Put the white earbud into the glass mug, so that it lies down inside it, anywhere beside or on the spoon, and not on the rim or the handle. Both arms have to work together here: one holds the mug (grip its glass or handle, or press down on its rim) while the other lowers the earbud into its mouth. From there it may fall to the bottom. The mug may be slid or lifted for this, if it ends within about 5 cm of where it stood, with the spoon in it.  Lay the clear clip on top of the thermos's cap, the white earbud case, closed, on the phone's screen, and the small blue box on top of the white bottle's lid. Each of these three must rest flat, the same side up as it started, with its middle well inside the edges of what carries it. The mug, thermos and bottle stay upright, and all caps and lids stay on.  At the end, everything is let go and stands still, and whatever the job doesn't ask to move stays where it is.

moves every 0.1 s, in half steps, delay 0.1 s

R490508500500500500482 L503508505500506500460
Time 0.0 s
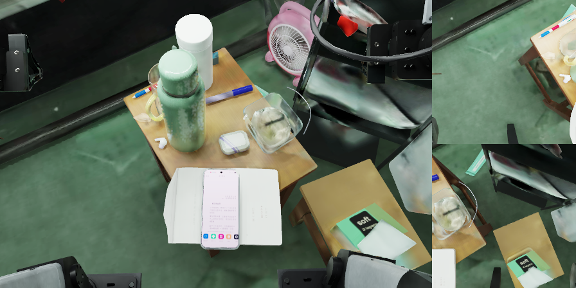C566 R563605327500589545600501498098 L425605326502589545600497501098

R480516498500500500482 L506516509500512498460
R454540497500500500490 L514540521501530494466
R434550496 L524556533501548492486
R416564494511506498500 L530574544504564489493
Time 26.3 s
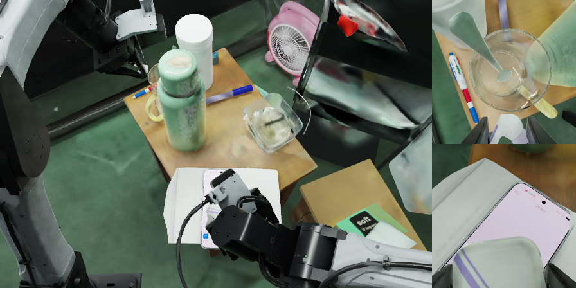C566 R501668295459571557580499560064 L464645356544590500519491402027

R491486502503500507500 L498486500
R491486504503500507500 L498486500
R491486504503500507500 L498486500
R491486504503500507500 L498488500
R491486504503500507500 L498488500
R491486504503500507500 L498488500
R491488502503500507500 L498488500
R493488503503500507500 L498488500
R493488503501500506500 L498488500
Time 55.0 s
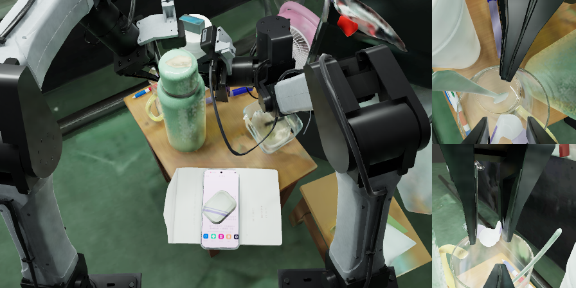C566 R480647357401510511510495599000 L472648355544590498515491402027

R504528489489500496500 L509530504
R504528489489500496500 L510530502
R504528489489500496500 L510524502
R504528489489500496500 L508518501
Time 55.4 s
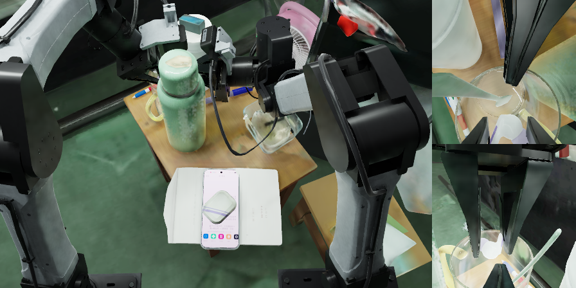C566 R480647357401510511510495599000 L472651356544590499516491402027

R504528489489500496500 L506516499
R504528489489500496500 L507516497
R504528489489500496500 L507516495
R504528489489500496500 L505516495
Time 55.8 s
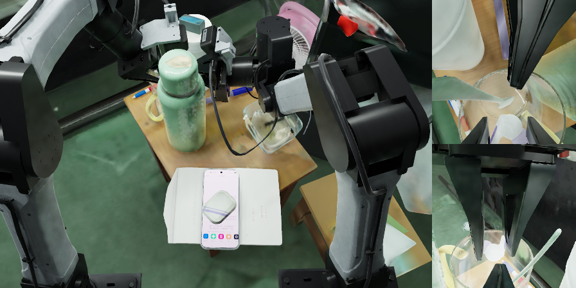C566 R480647357401510511510495599000 L472651357544590500516492402027

R504528489489500496500 L505514495
R504526491489500496500 L505514495
R504526491489500496500 L505514495
R504526491487500495500 L505514495
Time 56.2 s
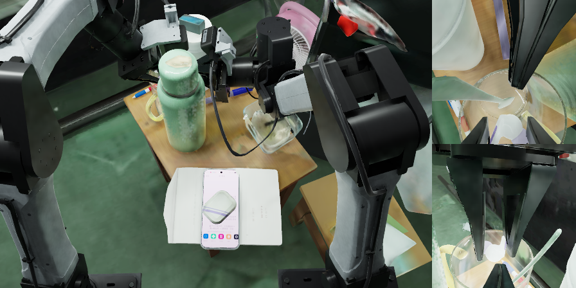C566 R480647357401510511510494599000 L472651357544590500516492402027

R504526491487500495500 L505514495
R504526491489500496500 L505514495
R504526491489500496500 L505512497
R504526491489500496500 L502508498
R504526491487500495500 L500504500
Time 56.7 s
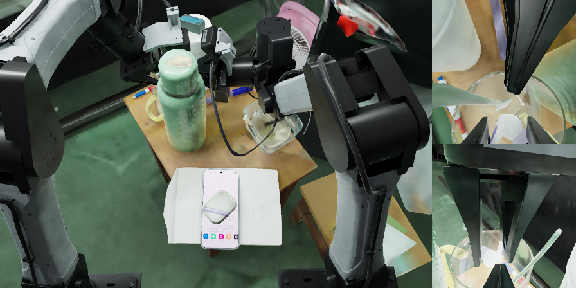C566 R480647357401510511510494599000 L473653356543590499516491402027

R504526491487500495500
R504526491489500496500
R504526491489500496500 L500502500500500500514
R504526491489500496500 L500502502500500500508
R504526491489500496500
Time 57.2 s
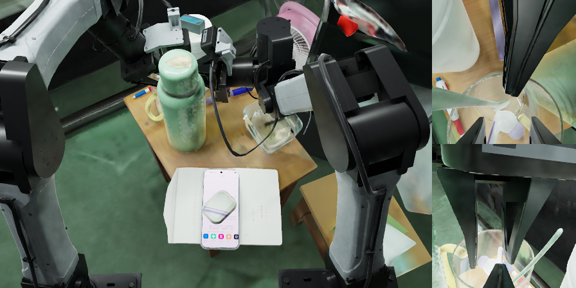C566 R480647357401510511510495599000 L474653355543590498515491402035

R503526493489500496500 L497502504
R503526493489500496500
R503526493489500496500
R503526493489500496500
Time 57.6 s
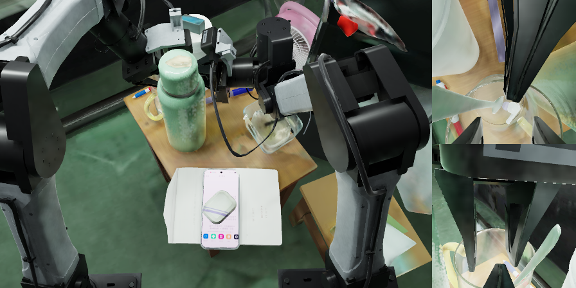C566 R480647356401510510510495599000 L474653356543590498515491402035

R503526493489500496500
R503526493489500496500
R503524494489500496500
R503524494489500496500
R503524494489500496500
R503524494489500496500
R503524494489500496500 L496490501
R503524494489500496500 L492478500
R503512494489500496500 L488458500
R503500494489500496500 L482438501
R505480495489500496500 L472426489503502494509
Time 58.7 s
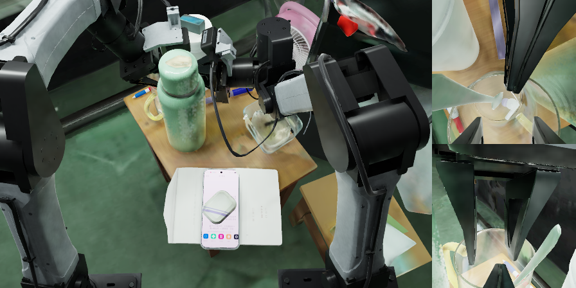C566 R480647356401510510510495599000 L472650356543590499517491402035

R505460497490500498500 L460426474502502488509
R506444499494500499500 L451428458501502484506
R509430504 L452412452504504478500
R526424505506500501500 L470414454506506479500
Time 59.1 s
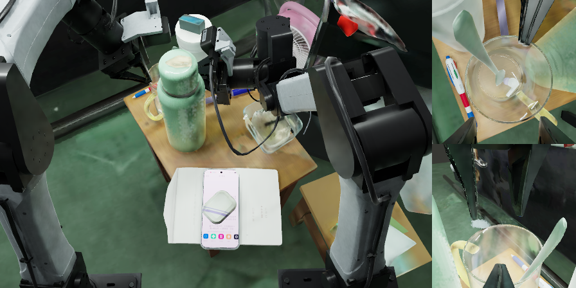C566 R481647355401514509510504599000 L464645355545589499519490402044

R539420507513500505500 L488428457506508481500
R557418509519500506500 L506450467505508485500
R568422505521498506500 L515460474505508487500
R572424497521494506535 L516466481504506489500
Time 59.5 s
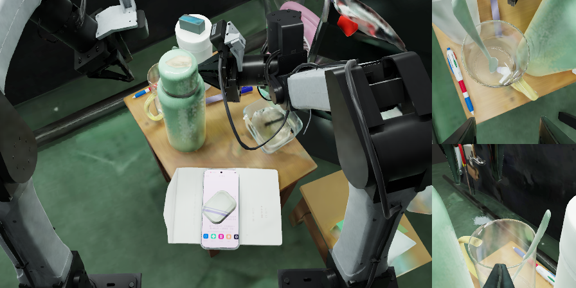C566 R487645355402516511513509599000 L459639352549587500518490402044

R573424489521492508535 L514466482504504491500
R557426488521492508521 L513466484504504491500
R542426492523490508500 L513466484505504493500
R520430493523490506500 L511466486505504493500
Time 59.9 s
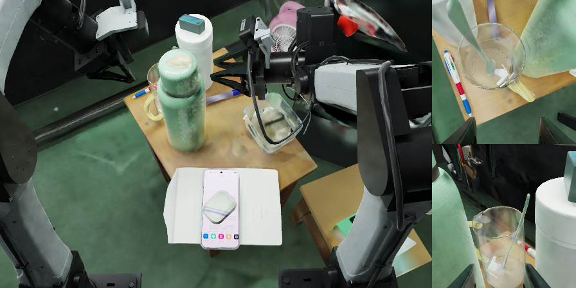C566 R498642354402516512514510598034 L460639351550586499517489402044

R509432498523490506500 L511468486505504493500
R504434501523492506500 L511468486505504493500
R503434505525494507500 L511466486505502493500
R505432507525496507500 L511468486505502493500
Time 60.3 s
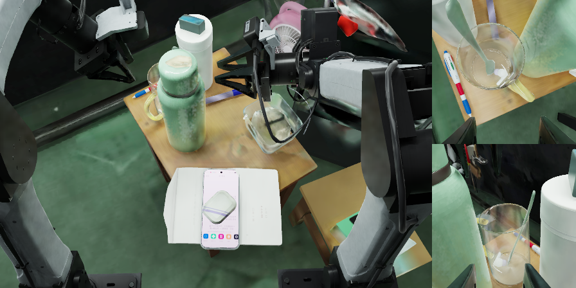C566 R499642353402517510512511599034 L460639351550586499517489402044

R505432507527496507500 L511468486505502493500
R505432507525496507500 L511466486505502493500
R505432507525496509500 L512466488505502493500
R505432507525496509500 L512466488505502493500
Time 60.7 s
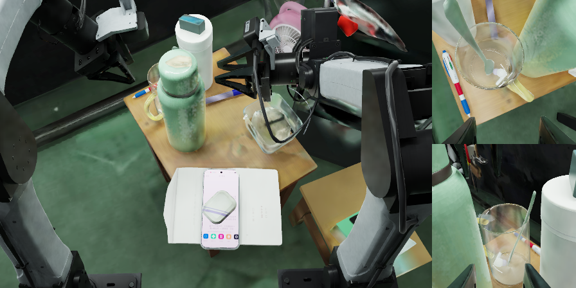C566 R499642353402517510512511599034 L460639351550586499517489402044

R505432507525496507500 L510464488505502493500
R505434507525496507500 L510464488505502493500
R505434507525496507500 L512464488505502493500
R504434509525496507500 L512464488505502493500
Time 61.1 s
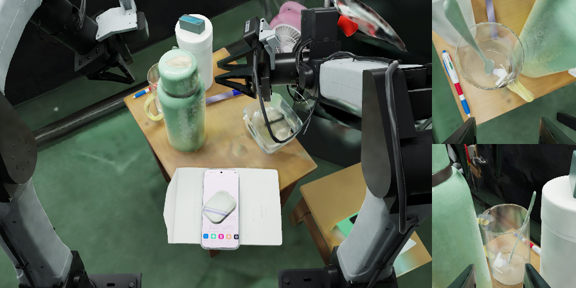C566 R499642353402517510512511599034 L460639351550586499517489402044

R505434507525496509500 L512466488505502493500
R504434509525496509500 L512464488505502493500
R504434509525496509500 L512464488505502493500
R505434507525496507500 L510466488505502493500
R505436507523496506500 L512464488505502493500
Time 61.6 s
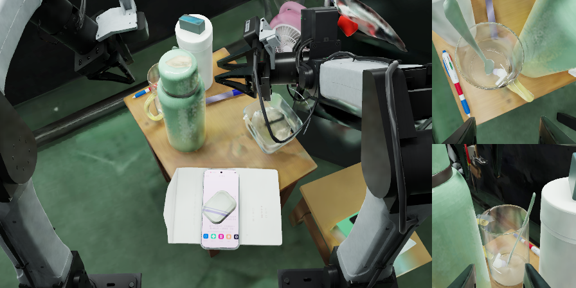C566 R499642353402516510512510599034 L460639351550586499517489402044

R505436507523496506500 L512464488505502493500
R505434507523496506500 L512466488505502493500
R504434509525496507500 L510464488505502493500
R504432509525496507500 L512464488505502493500
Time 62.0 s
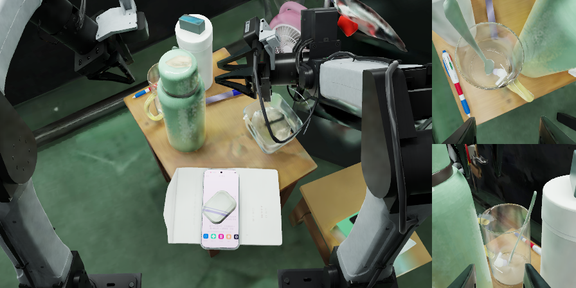C566 R499642353402517510512511599034 L460639351550586499517489402044

R504432509525496509500 L512464488505502493500
R504432509525496509500 L512464488505502493500
R504432509527496507500 L512464488505502493500
R504432509525496507500 L512464488505502493500
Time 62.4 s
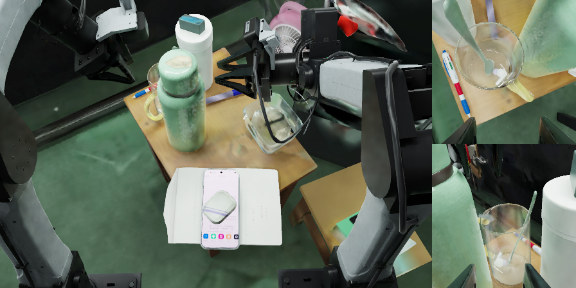C566 R499642353402517510512511599034 L460639351550586499517489402044

R504434509525496507500 L510468490505502493500
R504432509525496509500 L507476493505502495500
R504432509525496509500 L507488497
R504432509525496507500 L504496501
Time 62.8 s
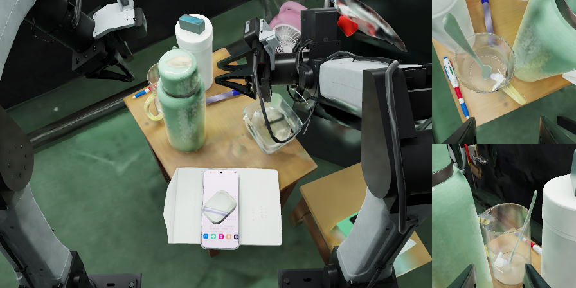C566 R499642353402517510512511599034 L461635349553585500516490402044

R504434509525496507500
R504434509525496507500
R504432511525496507500
R504432509525496507500
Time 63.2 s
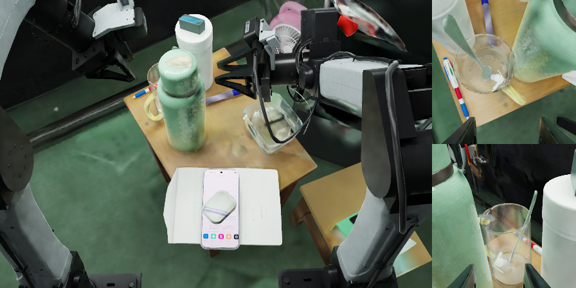C566 R499642353402517510511511599034 L461635349553585500516490402044

R504432511525496509500
R504432511525496509500
R504432511527496509500
R504434509525496507500
